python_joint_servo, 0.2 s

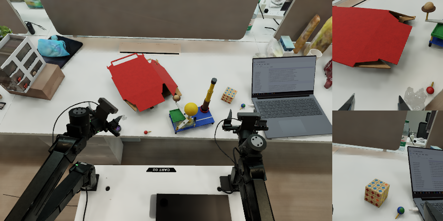R joints -1 2 1 1 6 -9, 248 -323 178, 99 -11 -2, -11 -98 16, 90. L joints -14 32 26 -23 16 21, 237 198 171, 74 -48 -47, -61 -77 -17, 43. Camera -177 4 869, 53 -1 -85, 0 -100 2
right.servo_j([-0.009, 0.039, 0.024, 0.025, 0.097, -0.161])
right.gripper.move(0.090)
left.servo_j([-0.244, 0.552, 0.457, -0.396, 0.286, 0.366])
left.gripper.move(0.043)

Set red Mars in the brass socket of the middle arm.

left.servo_j([-0.344, 0.792, 0.484, -0.378, 0.391, 0.492])
left.gripper.move(0.042)
